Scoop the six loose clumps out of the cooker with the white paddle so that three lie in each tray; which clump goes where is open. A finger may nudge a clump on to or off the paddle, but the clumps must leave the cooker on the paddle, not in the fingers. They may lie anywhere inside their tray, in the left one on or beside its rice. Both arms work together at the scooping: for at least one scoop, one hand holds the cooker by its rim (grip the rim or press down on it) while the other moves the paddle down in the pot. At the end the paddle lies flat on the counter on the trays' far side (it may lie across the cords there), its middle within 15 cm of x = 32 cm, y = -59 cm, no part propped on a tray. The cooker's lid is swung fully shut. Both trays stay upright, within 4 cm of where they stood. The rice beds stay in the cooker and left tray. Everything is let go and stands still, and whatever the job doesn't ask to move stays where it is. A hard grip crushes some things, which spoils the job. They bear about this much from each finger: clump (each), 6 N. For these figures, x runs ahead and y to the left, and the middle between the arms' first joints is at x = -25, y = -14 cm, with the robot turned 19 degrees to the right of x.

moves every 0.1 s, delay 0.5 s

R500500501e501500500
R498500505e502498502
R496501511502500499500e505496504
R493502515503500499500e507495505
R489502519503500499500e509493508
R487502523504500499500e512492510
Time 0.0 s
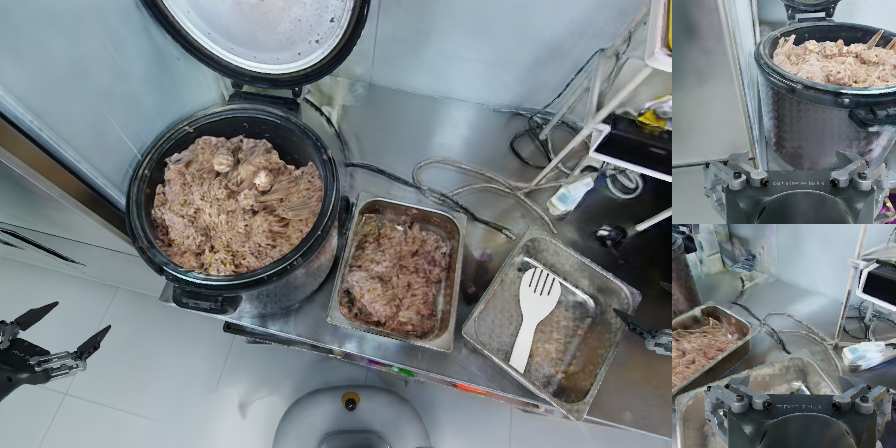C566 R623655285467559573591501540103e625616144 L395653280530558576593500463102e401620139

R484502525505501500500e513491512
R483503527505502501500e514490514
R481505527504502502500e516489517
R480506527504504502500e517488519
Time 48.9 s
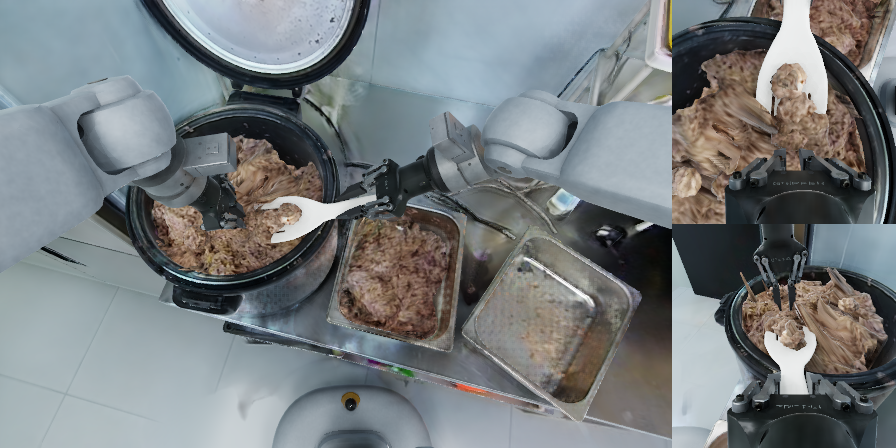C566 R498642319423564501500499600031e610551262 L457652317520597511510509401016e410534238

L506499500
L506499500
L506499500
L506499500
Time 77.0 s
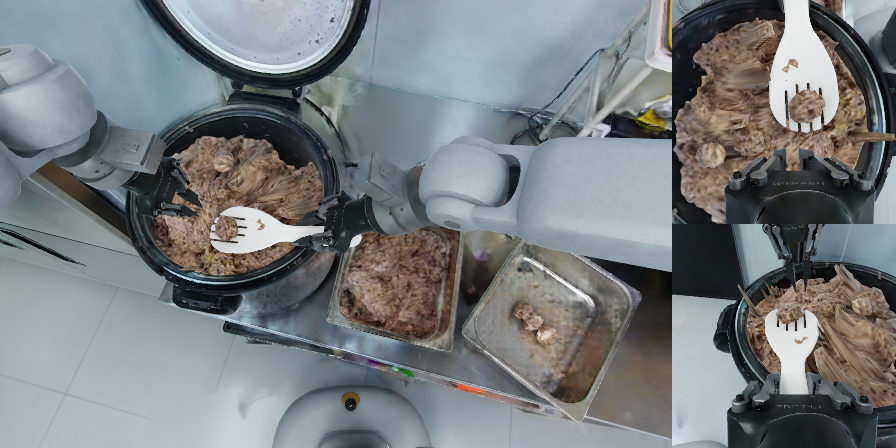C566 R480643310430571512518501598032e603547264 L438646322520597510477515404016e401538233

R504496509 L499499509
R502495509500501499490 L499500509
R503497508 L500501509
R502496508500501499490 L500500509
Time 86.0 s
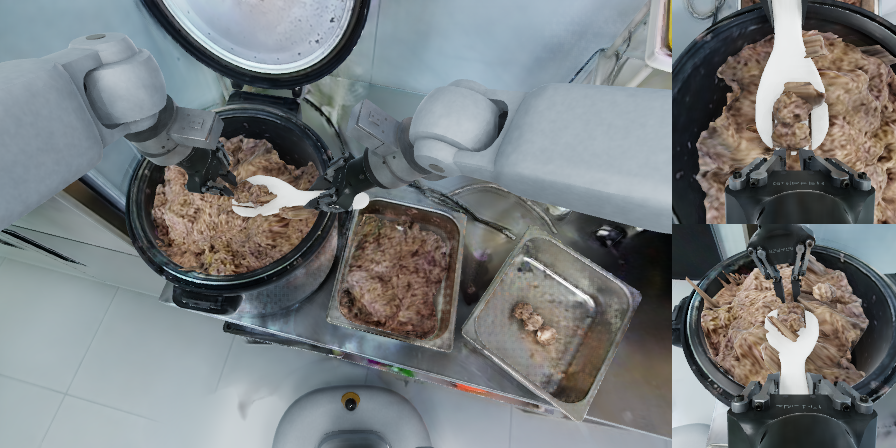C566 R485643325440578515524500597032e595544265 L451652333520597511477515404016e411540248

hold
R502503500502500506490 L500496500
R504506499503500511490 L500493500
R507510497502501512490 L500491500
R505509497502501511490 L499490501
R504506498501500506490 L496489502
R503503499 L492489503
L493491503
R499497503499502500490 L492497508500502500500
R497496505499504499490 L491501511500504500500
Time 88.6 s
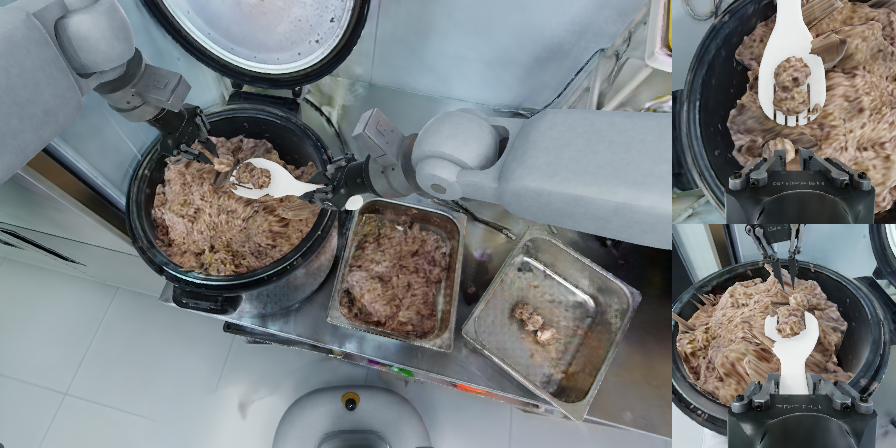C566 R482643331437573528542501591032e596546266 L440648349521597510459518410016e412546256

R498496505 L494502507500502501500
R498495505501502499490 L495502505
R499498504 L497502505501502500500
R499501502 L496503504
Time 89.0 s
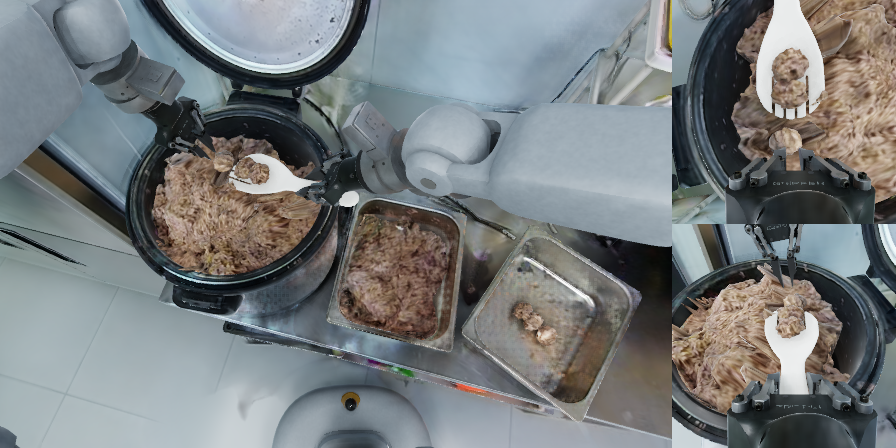C566 R481643332440574530545501589032e594544266 L438648352521597510456518412016e413548259

R500502502 L496504504
R500504502 L496504504500501500500
R500504502500501500490 L497503504
R500504502 L497503504500502501500
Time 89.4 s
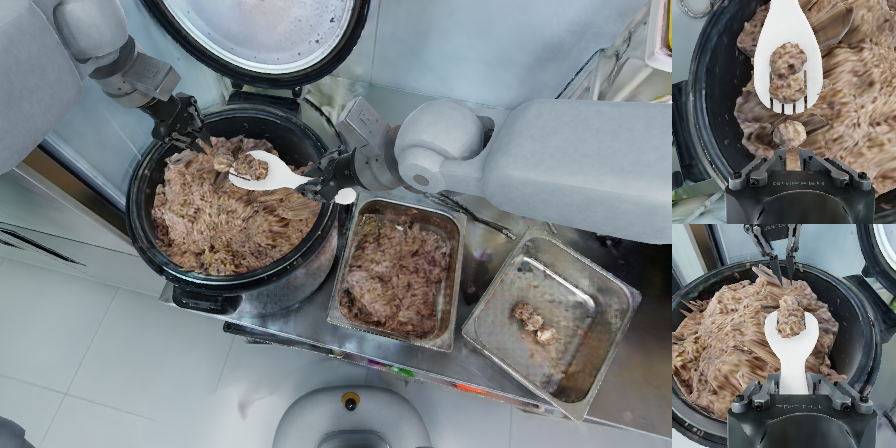C566 R481642333441575531547500588032e592544266 L437648354520597510454518413016e413549261

R499504501 L497503504
R500504501500501499490 L497504504
R500504501 L496504504500501500500
R500504501e504507505 L496503503
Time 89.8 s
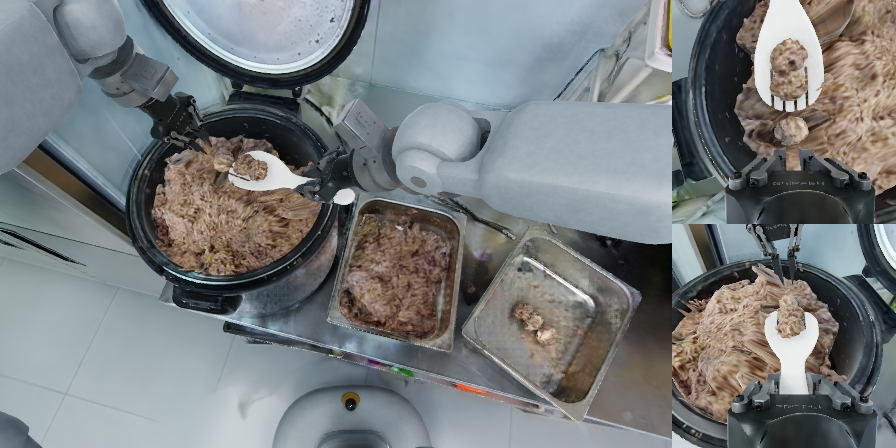C566 R481644333442575532548500588032e592544267 L436649355521597510453519414016e413550262

R500504502e505508505 L496503503501502500500
R500502502 L497503503
R500499502 L498502501
R500498502
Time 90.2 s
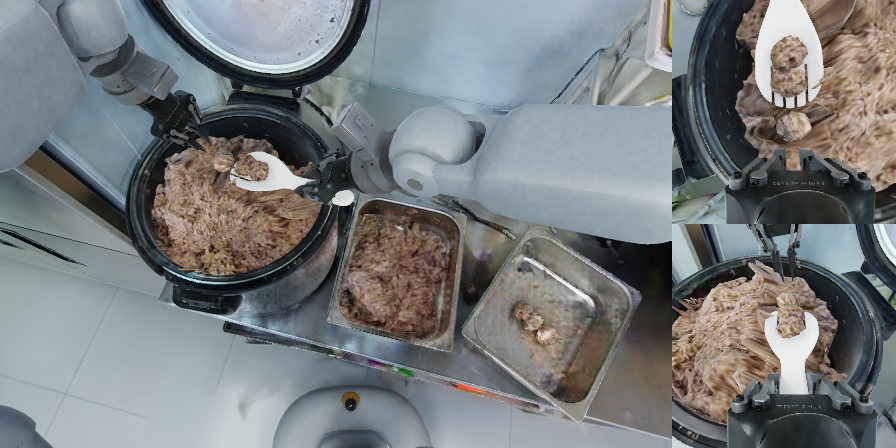C566 R480645333443575532548500588032e591545268 L435651357521597510451519415016e414551263

R500498502
R500498502
R500498502
R500498502
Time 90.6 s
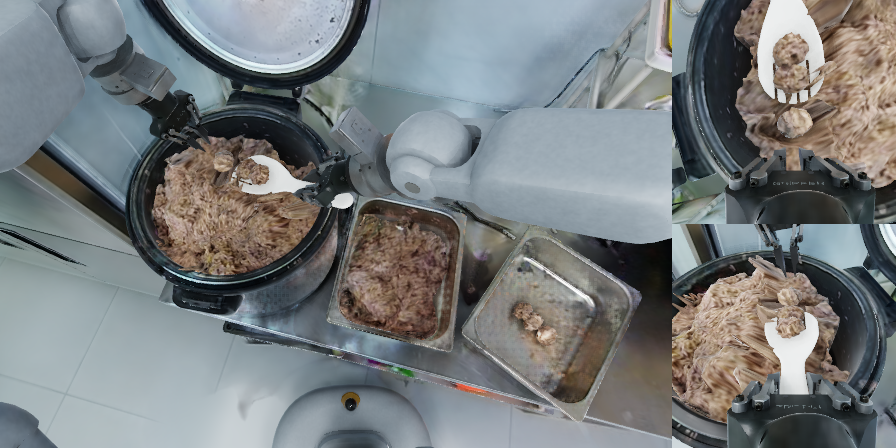C566 R480647333443576532548500588032e592546269 L434651358521597510450519416016e413552264

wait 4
R500501500 L500503500
L500504500
R500502500 L500505499
R500502500 L500506499
R500502500500500501490 L500505499
R500502501 L499504499
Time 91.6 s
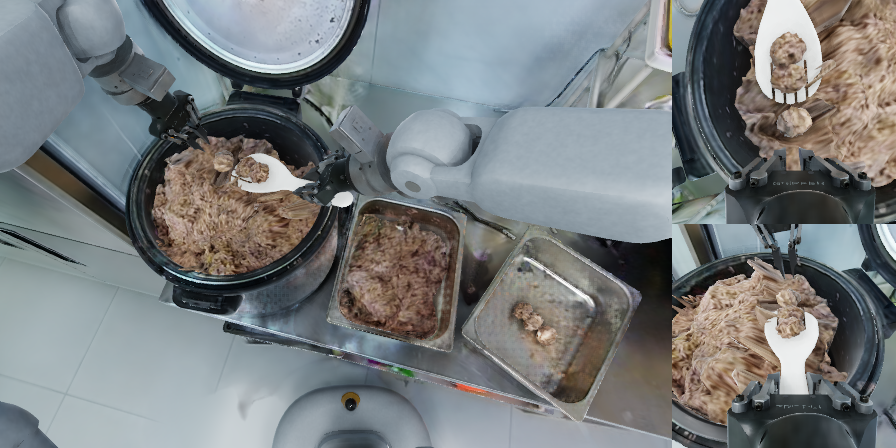C566 R480646334443575532548500587032e592546269 L434651358521597510450520416016e413553264

R500503500 L499505499
R500503499 L499506499
R500503500e505506503 L499506498e495506501
R500503500e505507503 L499504499e494506501
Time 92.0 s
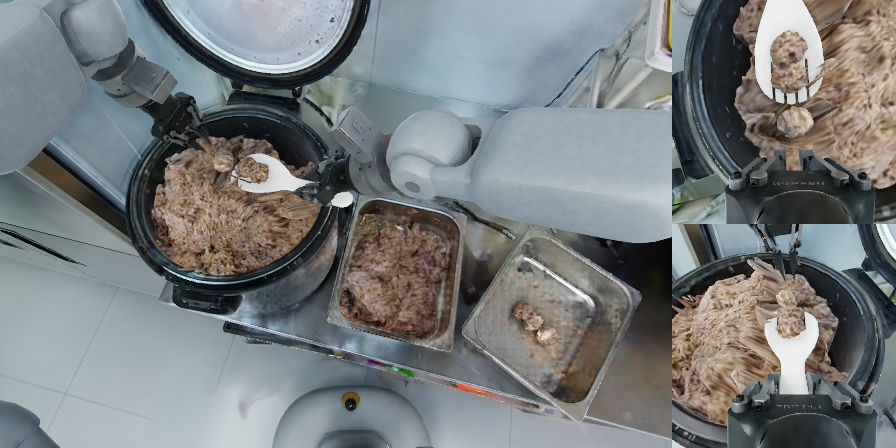C566 R480646334442575532548500587032e592547269 L434653358521597510450520416016e413553264

R500502499500500501490 L502504499
R500502500 L502504499
R500503499 L501505499
R499503499500499501490 L501505498
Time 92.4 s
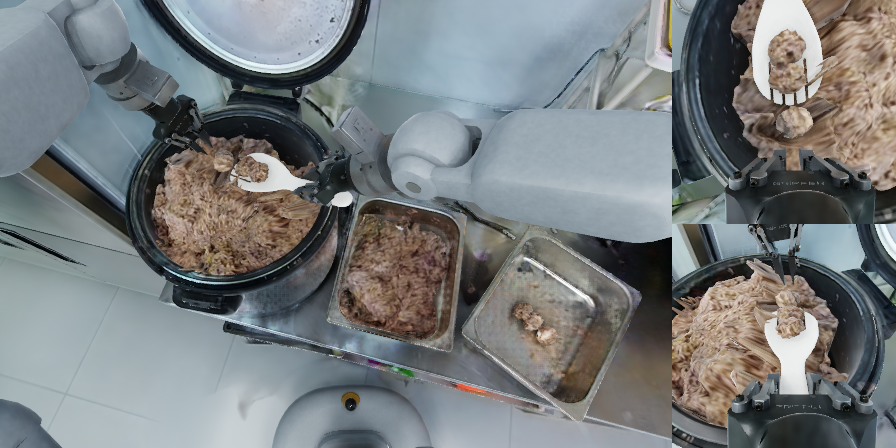C566 R480647334442575532548500587032e593548270 L434655358521597510450520416016e413554264

R499503499 L502504497
R501503499 L503502497
R501502499 L504501497
R500501499 L504500497
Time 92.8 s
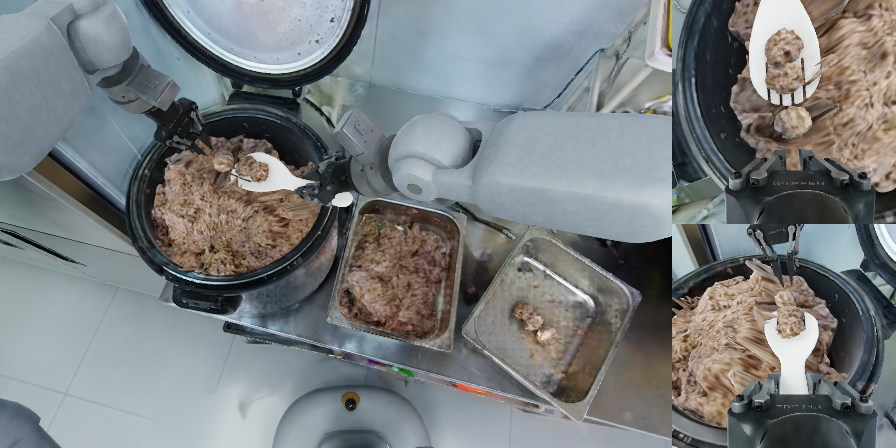C566 R480648335441574533548500588032e594549271 L434656358521597510449520416016e412555264

R500501498 L502500498
L502500498e496502499
L503500498e496502499
L505500496
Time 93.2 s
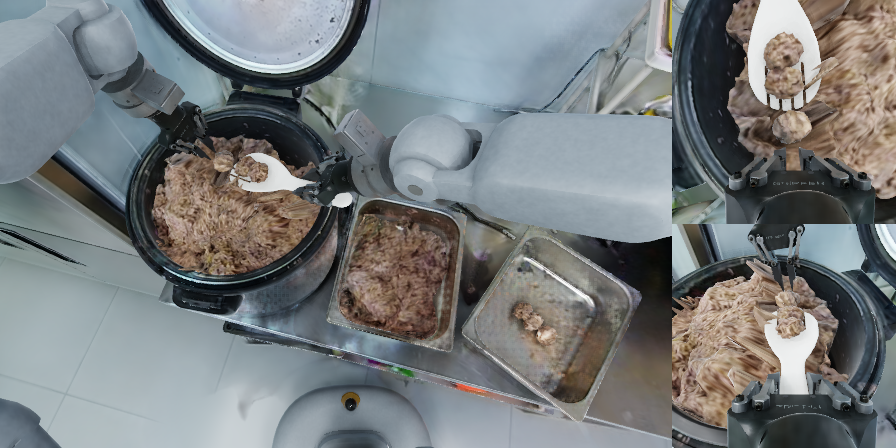C566 R480648335440573533548500588032e594550271 L436657357521597510450520416016e411555264

L505501496
L503500498
L503499498
L504499497
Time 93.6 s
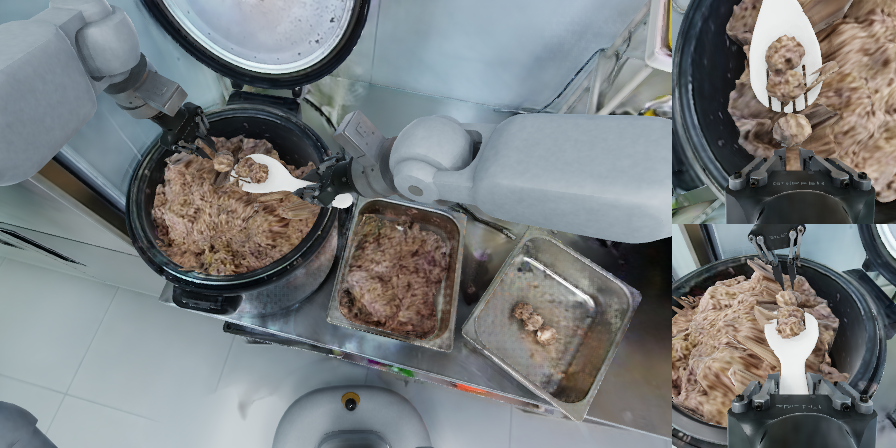C566 R480648334440574532548500588032e594550271 L437657356521597510450520416016e411555264

L505499497
L505499497
L503499498
L504499498
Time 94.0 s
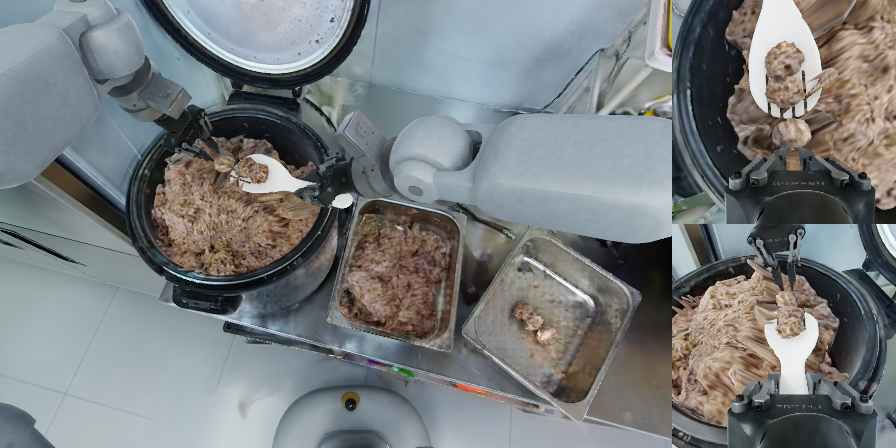C566 R480648334440574532548500588032e594550271 L438658355521597510450519416016e410555263

L505499498
L505499497
L505499497
L504500498
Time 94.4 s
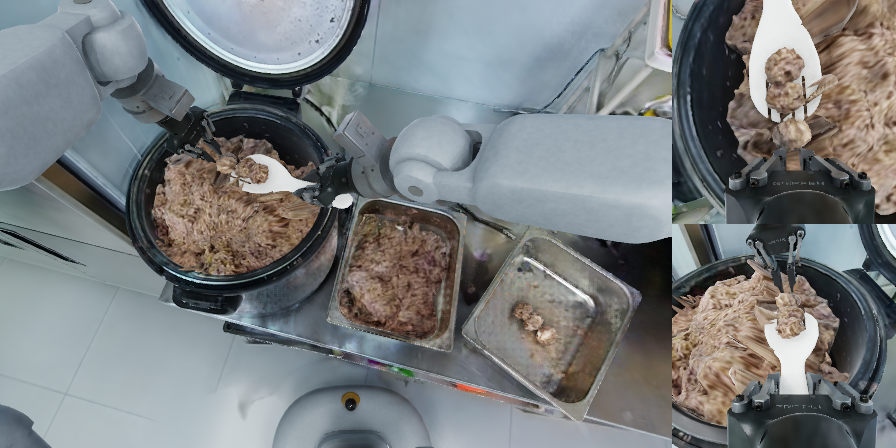C566 R480648334440574532548500588032e594550271 L439658355521597510450519416016e410554263

L504499498
L505499497
L506499497
L506499497
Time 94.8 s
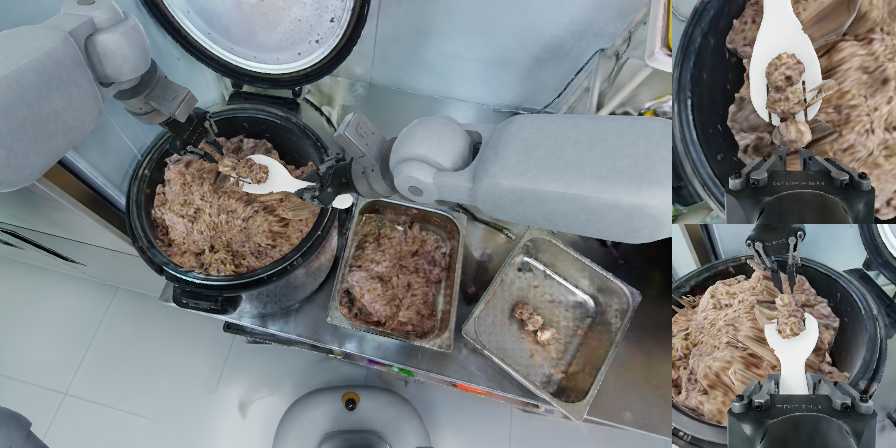C566 R480648334440574532548500588032e594550271 L441657354521597510450519416016e411553262

L504498498
L504498498
L505499497
L506499497
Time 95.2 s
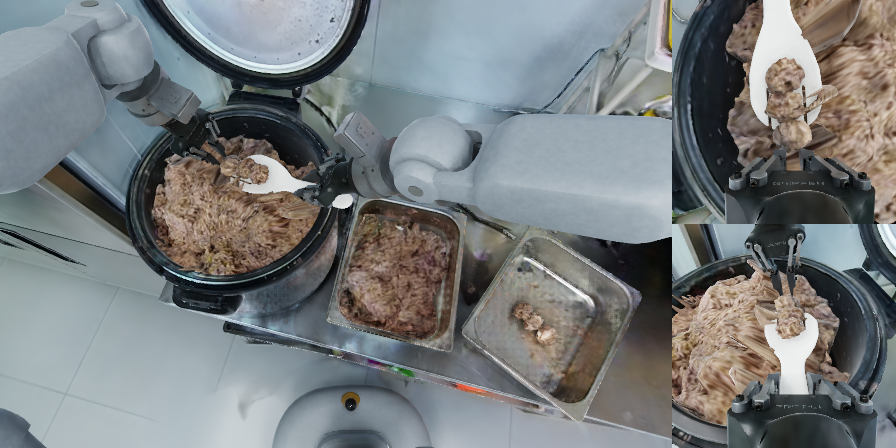C566 R480648334440574532548500588032e594550271 L442657353521597510450519416016e411553262

L506499497
L505498498
L505498498
L505498497
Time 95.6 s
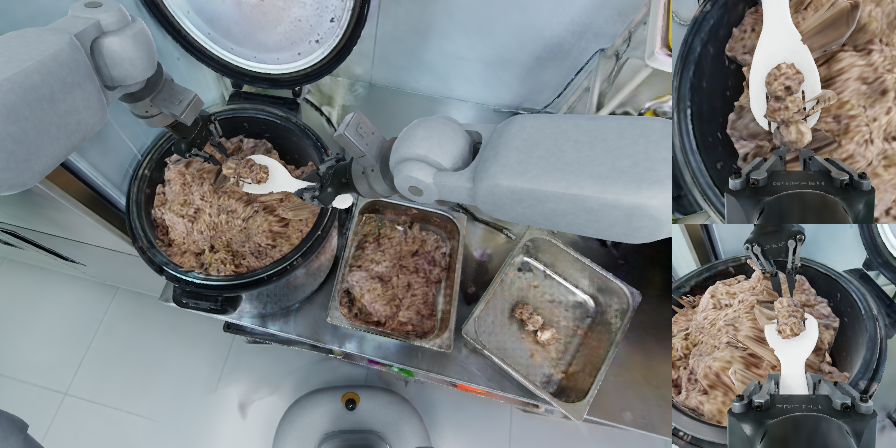C566 R480648334440574532548500588032e594550271 L443657352521597510450519416016e411552262

L506499497
L506499497
L505499498
L505498498
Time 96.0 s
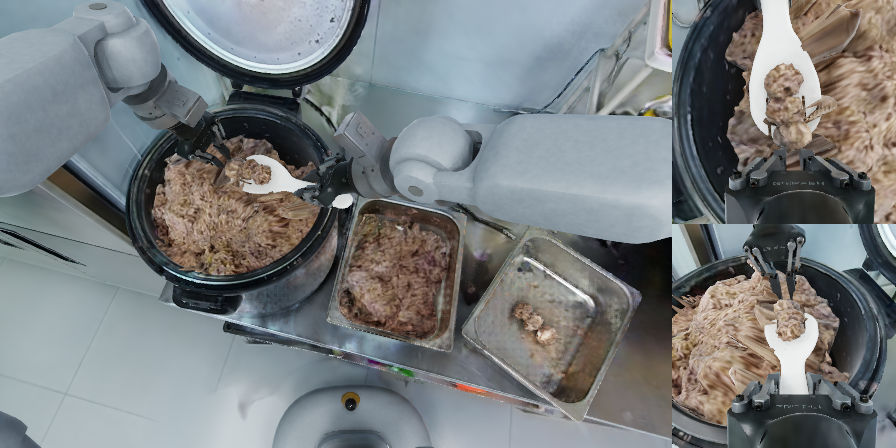C566 R480648334440574532548500588032e594550271 L444657351521597510450519416016e411552261

L506498497
L507498497
L507499497
L505499498
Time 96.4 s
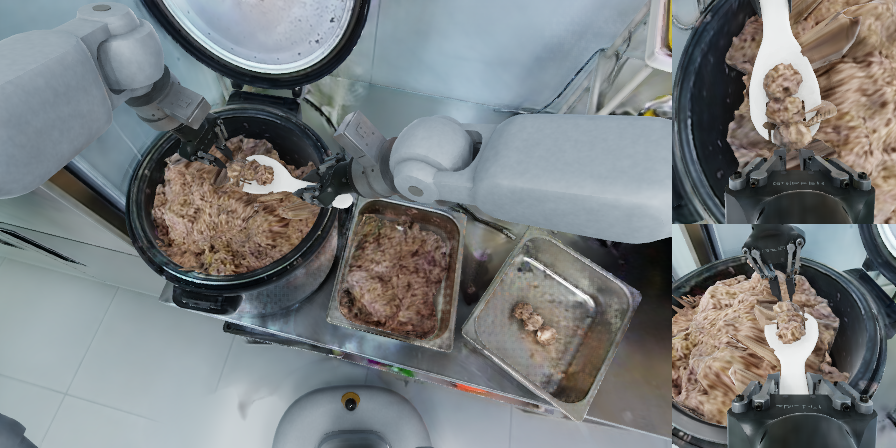C566 R480648334440574532548500588032e594550271 L446657351521597510450519416016e411551261

L503499498
L502499499
L502499499
hold
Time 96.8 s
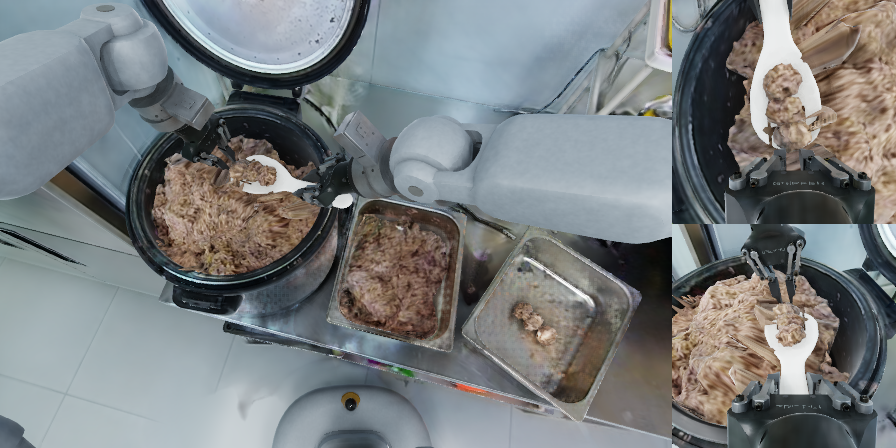C566 R480648334440574532548500588032e594550271 L447657350521597510450519416016e411550260

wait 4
R501499500502500503490 L500494500
R502498499504500506490 L500488500
R504502497503501505490 L500488501
R504503496502500506490 L499488501
R503502496503500507490 L499487500
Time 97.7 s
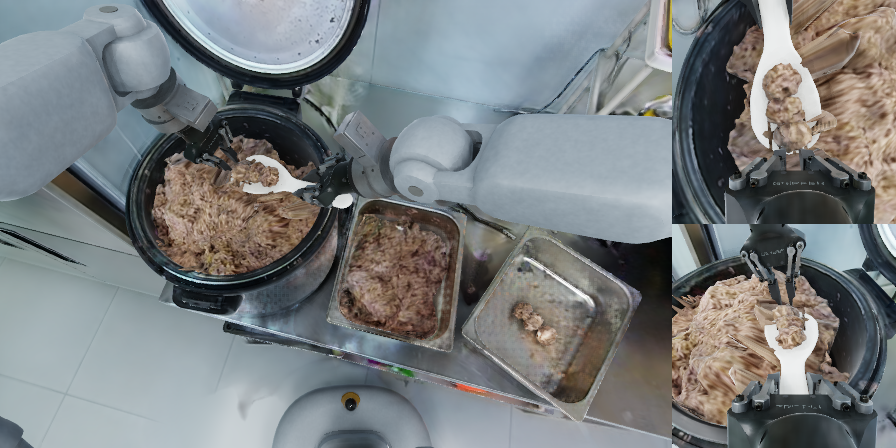C566 R480648334440574532548500588032e595550271 L448656349521597510450519416016e411550260

R504503497503500505490 L500488501
R502504496 L496489503
R501503498 L492489504
R500502499 L493491505
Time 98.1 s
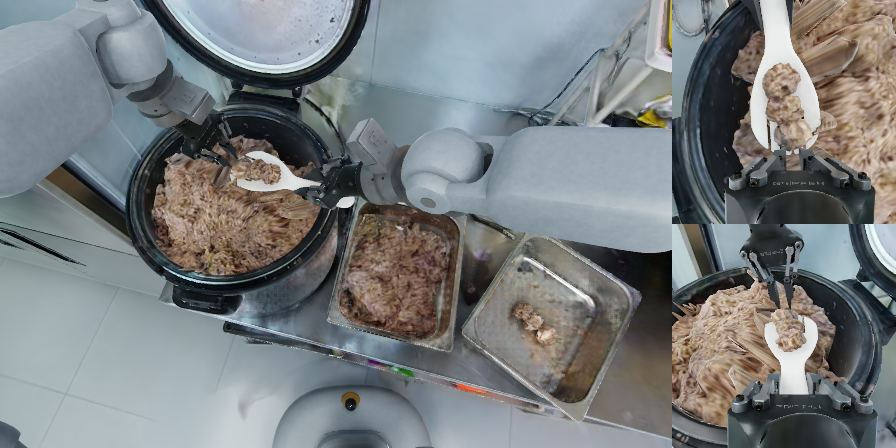C566 R481646334433565537548500588032e600553270 L448651349521597510450519416016e412549259

R503492498499500499490 L494489505
R505482497498500498490 L493486504
R505470500499499498490 L491482506
R506467502 L490480506
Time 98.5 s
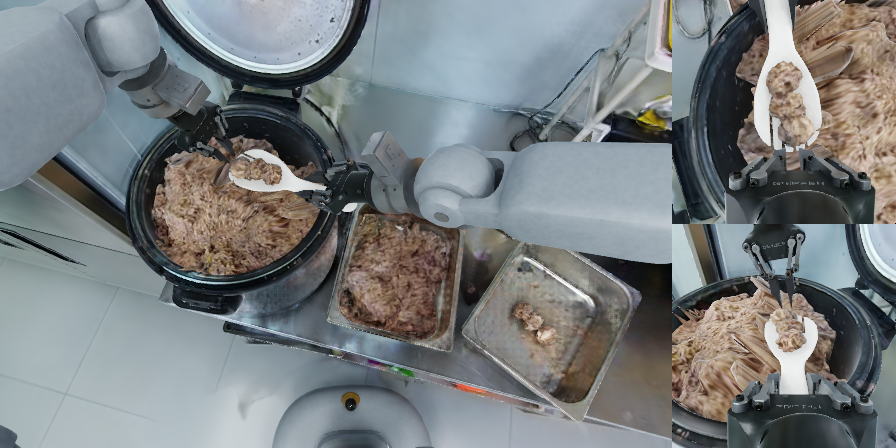C566 R481647334431562538548499588032e603554269 L447647350521597510450519416016e412548258

R509464505501498500490 L492478505e508493499
R510464505501497500490 L494477504e510491499
R510463507501498501490 L494478503
R509463506501498501490 L495479502
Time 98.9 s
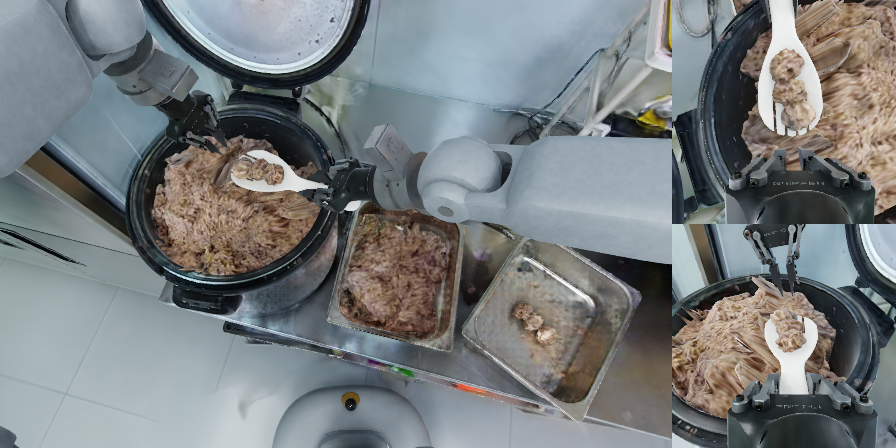C566 R483642332433565535547501588032e604551266 L444642351521597510450519416016e412547258

R510465505501497500490 L498479501
R510465505501497500490 L499478501
R506478505 L499487501e508494499
R502491505e498495496 L498496502e507496500
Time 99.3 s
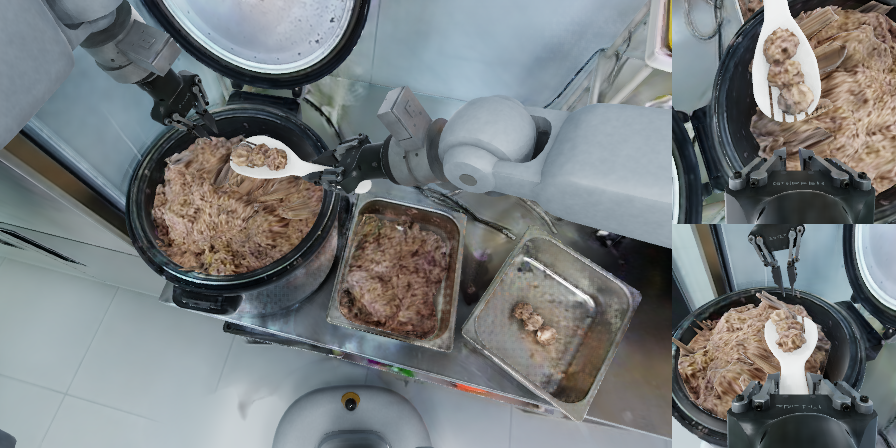C566 R487626333431565532543501590032e607547260 L442632352521597510450519416016e414545257

Re497496498 L496501501
L497501500
L498501500
L498501500
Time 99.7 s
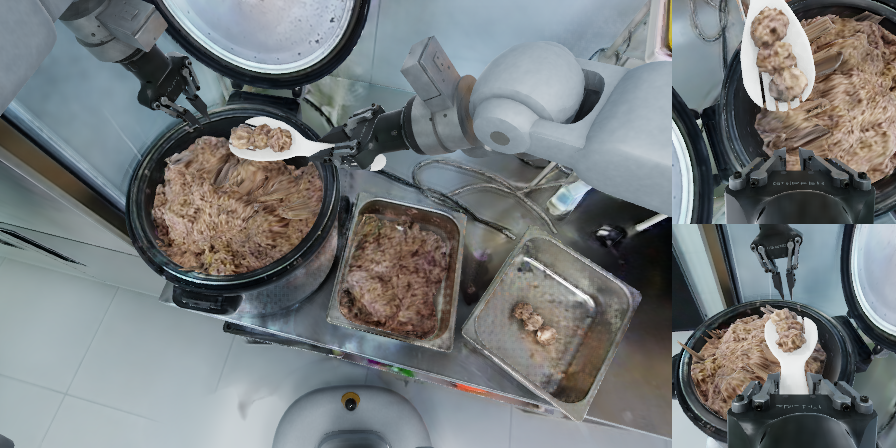C566 R490616335430565531541500591032e609545256 L443626353522597510450520416016e416543257

hold
hold
hold
hold
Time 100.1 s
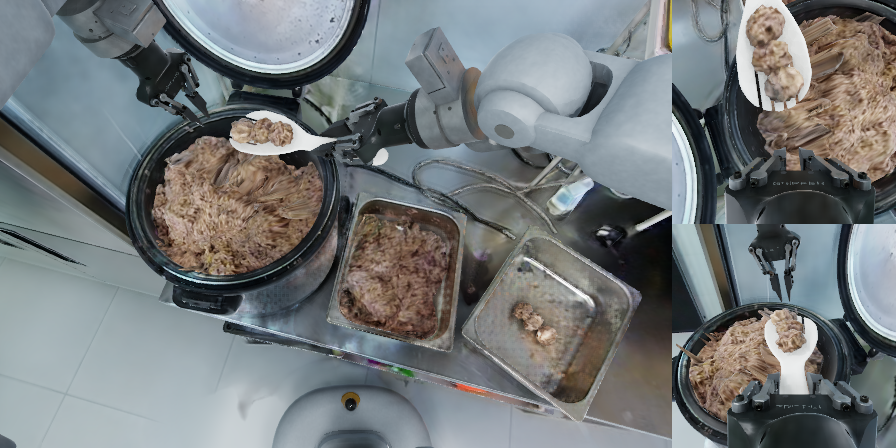C566 R490616335430565531541500591032e610544255 L442626353521597510450520416016e417542256

R506502502501501500490e503500498
R524507510503503499490e510502492
R550516517504505497490e520505485
R572525521504507496490e529509479
R587534517504507496490e535513473
R596544507503507496490e539517467
R597554493501506497490e541522464
R589561477499504498490e540528462
R576567462497502500490e538533461
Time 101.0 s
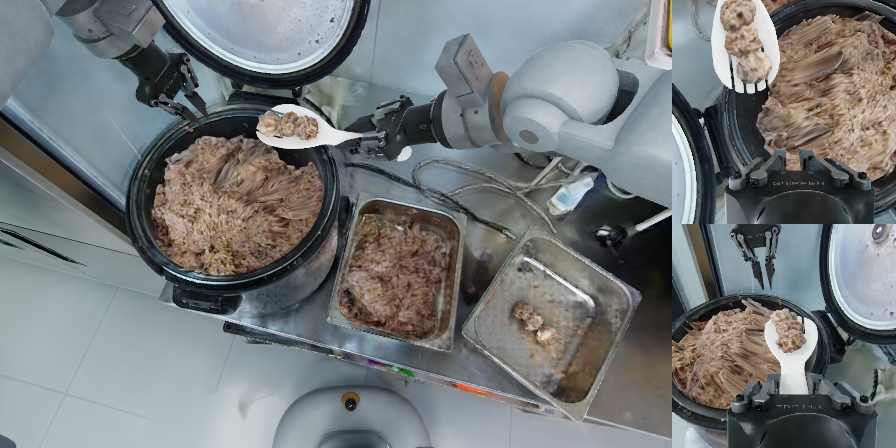C566 R507621342435565539546493589032e616546249 L442626353521597510450520416016e417542256

R557569449496499502490e535536462
R537568440495497504490e530538464
R518562436494496506490e524538468
R502552439495495507490e519535473
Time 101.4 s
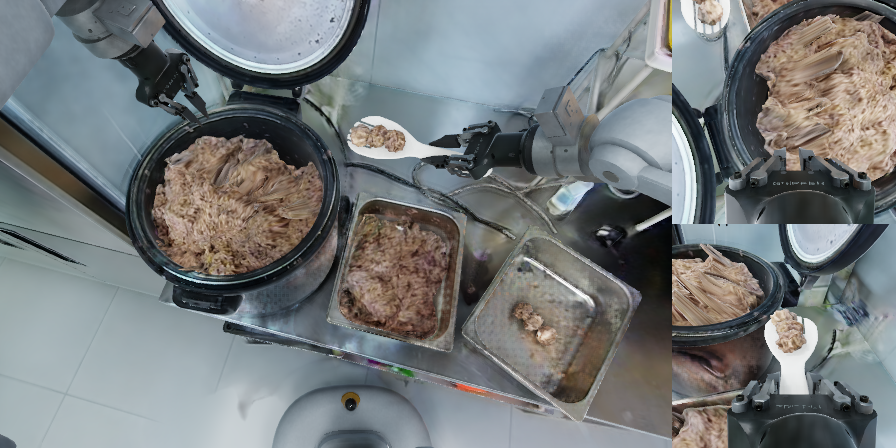C566 R547642341442567546551486585032e631554237 L442626353521597510450519416016e417542256

R492540446496494506490e514531479
R488528458496495505490e510524484
R490515475498497504490e505515491
R495505490e502506496
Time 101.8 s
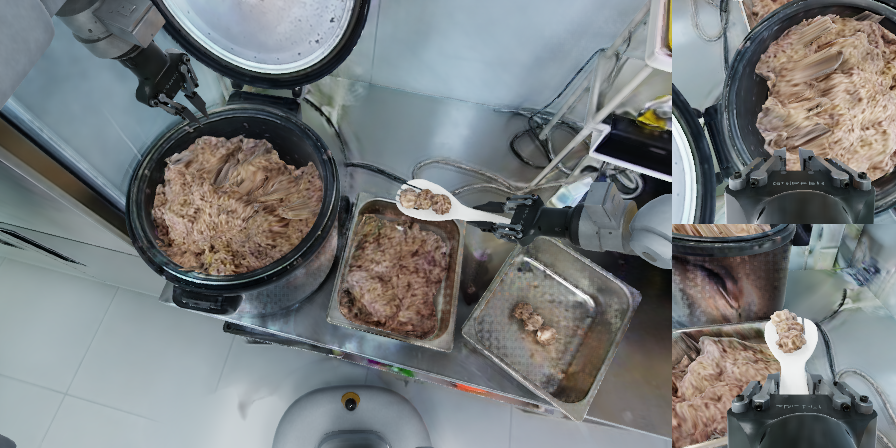C566 R565669319437567540547492588032e644568223 L442626353521597510450519416016e417542256

R498501497
R498500499
R498500499
R498500499
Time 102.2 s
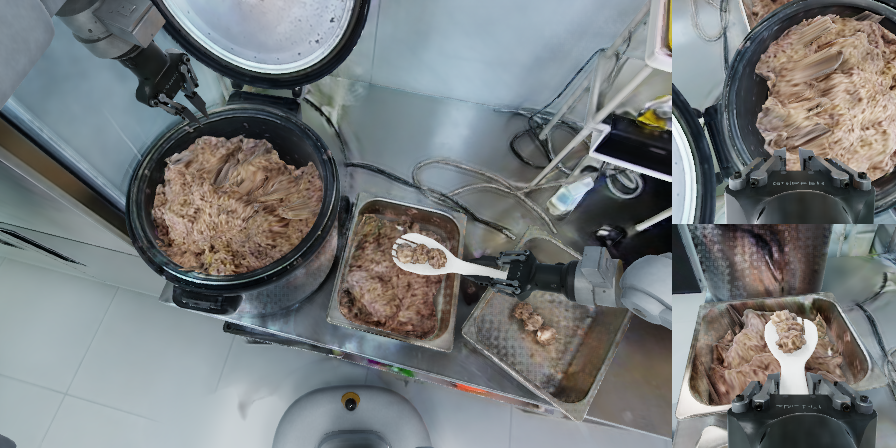C566 R563682302430564532542499591032e649578216 L442626353521597510450519416016e417542256

R498500499
hold
hold
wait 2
R499499500497500495490
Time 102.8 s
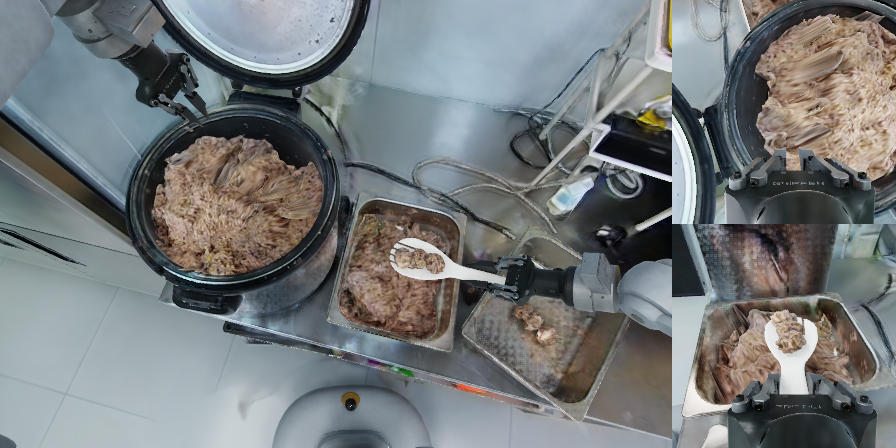C566 R562682302430564532541499591032e649579216 L442626353521597510450519416016e417542256

R499497501495500490490
R496493502495499486490
R496494501493499484490
R495493501493499484490
R495493502494499483490
R495492501494499484490
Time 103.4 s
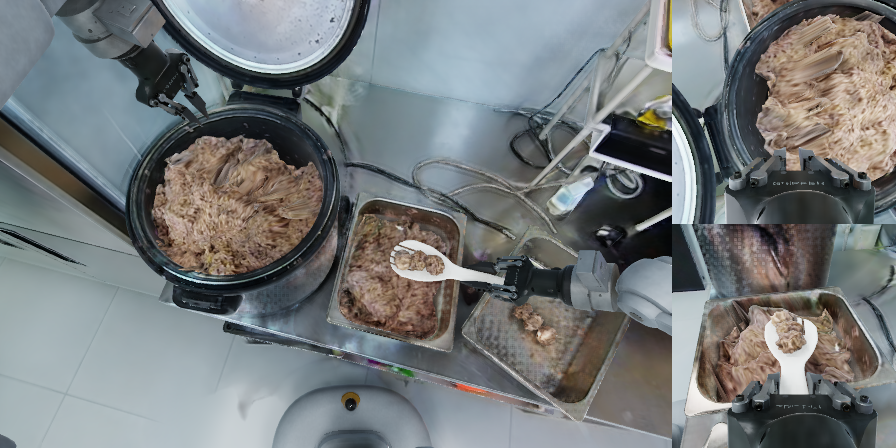C566 R562682302435570530542500591032e647575218 L442626353521597510450519416016e417542256

R494492501494498486490
R502494500496499491490
R510495498498499495490e482477503
R510496498e485480500
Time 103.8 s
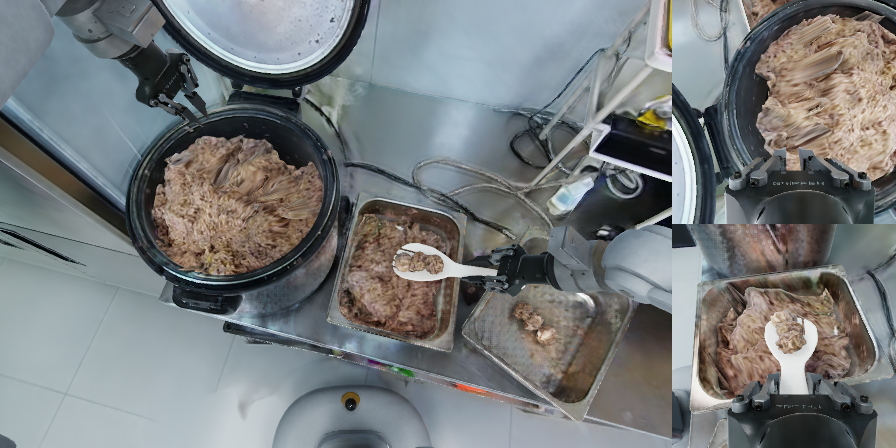C566 R561680302454586522543500590032e640562228 L442626353521597510450519416016e417542256

R512496499500500497490
R513496497
R510497497500500498490
R509497496499501498490e490487497
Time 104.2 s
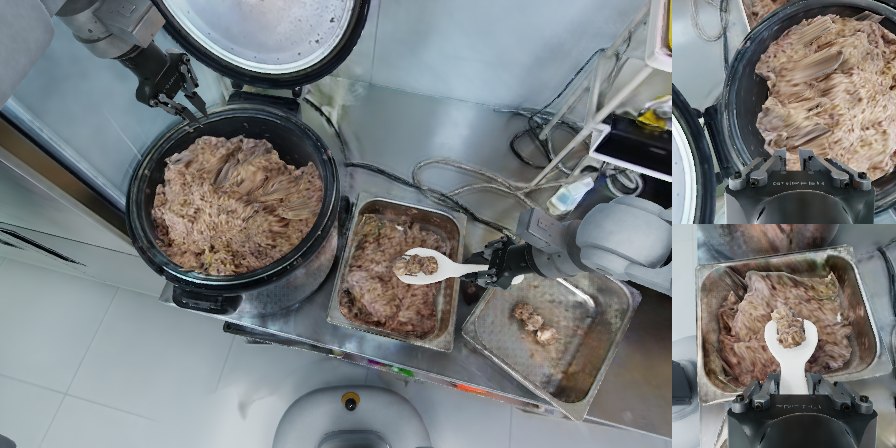C566 R561677301465593515541500591032e632552234 L442626353521597510450519416016e417542256

R512497495499500498490e488484496
R511497497
R511485496
R513472495501500501490
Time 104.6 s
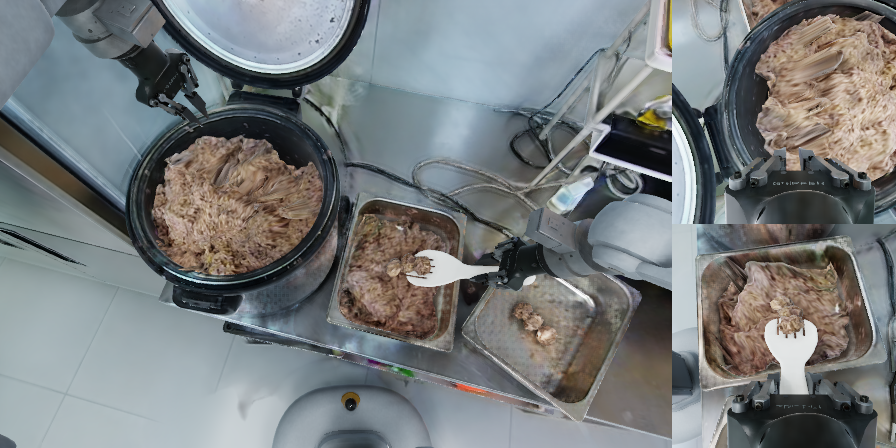C566 R566676300468594515541499591032e629547233 L442626353521597510450519416016e417542256

R514461508504501507490
R513455519506501512490
R514460538508502514490
R513467549509502515490
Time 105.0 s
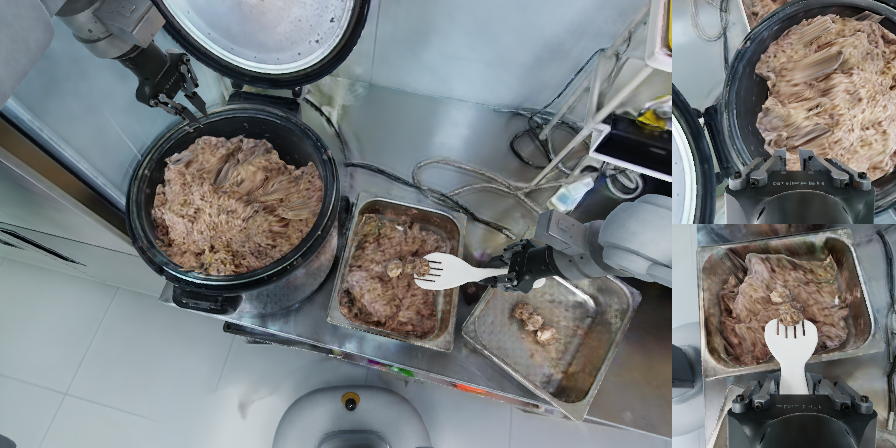C566 R570672297469594514541500591032e628544226 L442626353521597510450519416016e417542256

R510480537506501510490
R508489522503501505490
R504491515502501505490
R504492515503501505490
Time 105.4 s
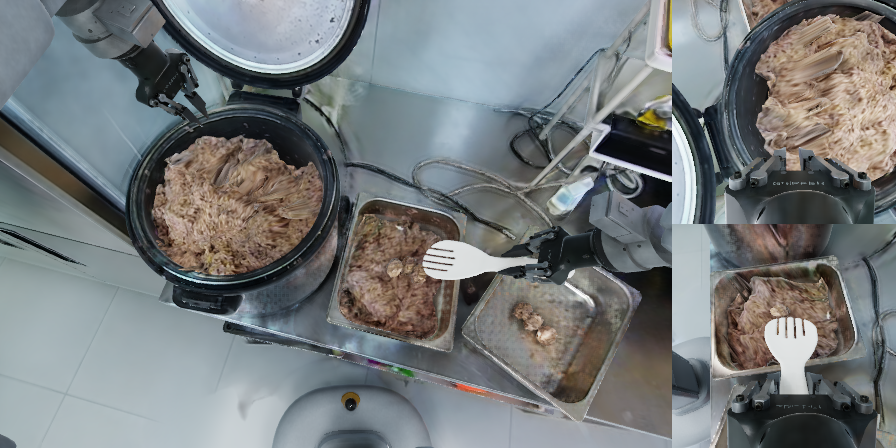C566 R573657304456587519540500592032e631545218 L442626353521597510450519416016e417542256

R503492514503500504490
R503492514502500504490
R504492514502501504490
R504494512502501503490
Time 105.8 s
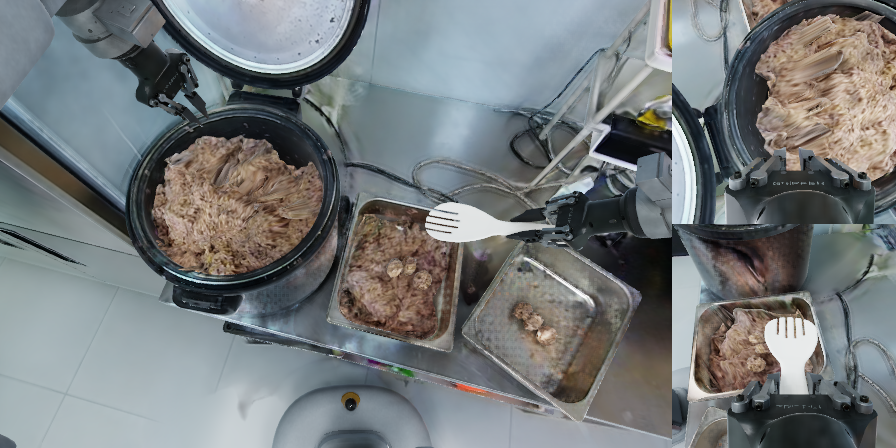C566 R575651315446580525541500591032e635550219 L442626353521597510450519416016e417542256

R503493512502500504490
R503492513502500505490
R504492514502501504490
R504492514502500504490
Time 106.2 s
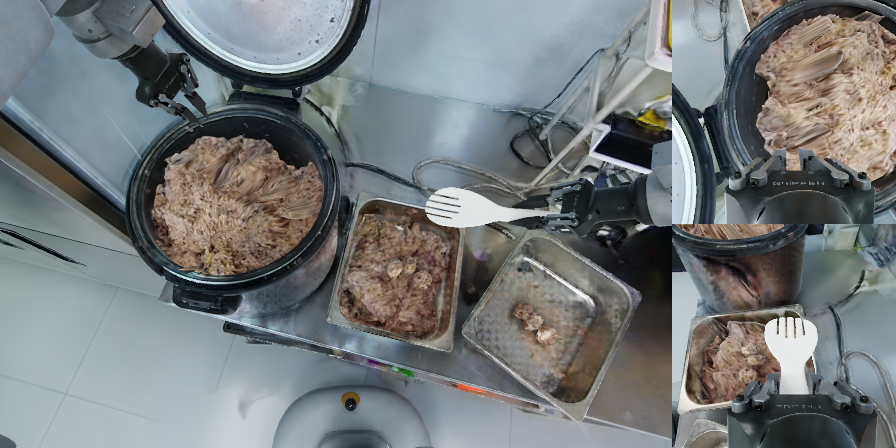C566 R576648321441576527541499591032e637553221 L442626353521597510450519416016e417542256

R503492514502500504490
R505494514502501504490
R503494512502500503490
R503494510502500503490
